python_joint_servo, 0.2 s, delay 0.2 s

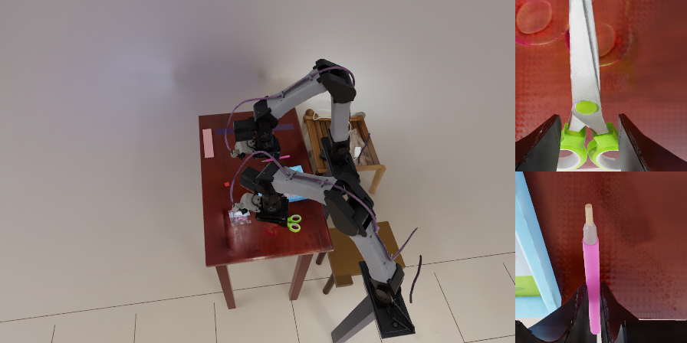R joints -1 100 63 -58 1 -5, 247 -269 51, -6 -2 -100, 7 -100 1, 6. L joints -44 127 100 -68 0 -29, 259 -12 37, -6 5 -100, -26 -96 -3, 31. Camera 411 487 1076, -7 -56 -82, -99 13 0
right.servo_j([-0.016, 1.738, 1.108, -1.004, 0.016, -0.085])
right.gripper.move(0.006)
left.servo_j([-0.768, 2.225, 1.751, -1.178, 0.004, -0.499])
left.gripper.move(0.031)

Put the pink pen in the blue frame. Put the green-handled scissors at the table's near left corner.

right.servo_j([0.208, 1.681, 1.072, -0.982, 0.004, 0.085])
right.gripper.move(0.000)
left.servo_j([-0.824, 1.989, 1.458, -1.059, 0.004, -0.638])
left.gripper.move(0.024)
